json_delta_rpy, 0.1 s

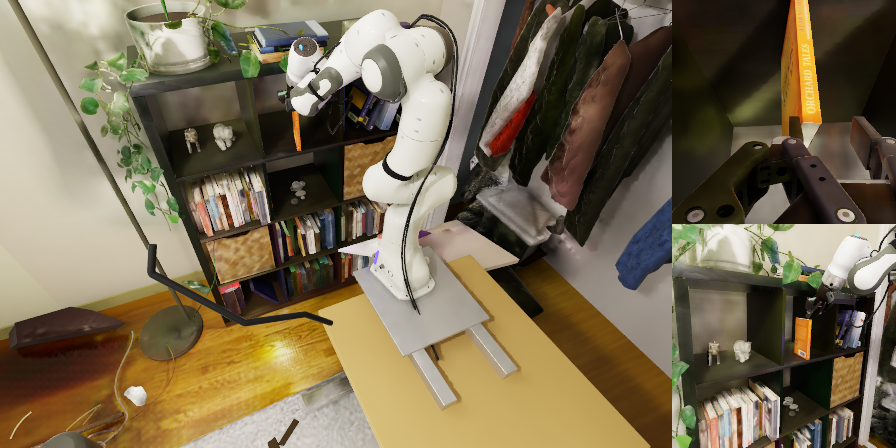R 610 126 574, 62 -5 -78, 11 99 2, 40. Camera -646 505 1211, 65 -29 -70, -40 -92 0

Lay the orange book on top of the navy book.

{"arm": {"position": {"x": -0.2, "y": 0.0, "z": 0.7}, "grip": 0.46}}
